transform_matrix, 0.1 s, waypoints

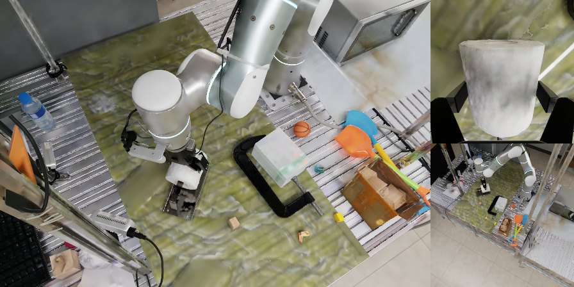R 185 -511 89, 1 9 -100, 74 67 7, 91. Camera 536 -654 1003, -37 26 -89, 49 87 5
matrix: -0.677 0.736 0.015 0.185 0.734 0.673 0.092 -0.511 0.058 0.073 -0.996 0.089; gripper: 0.091

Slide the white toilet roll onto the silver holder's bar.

matrix: -0.682 0.731 0.006 0.191 0.731 0.681 0.040 -0.512 0.026 0.032 -0.999 0.097; gripper: 0.053
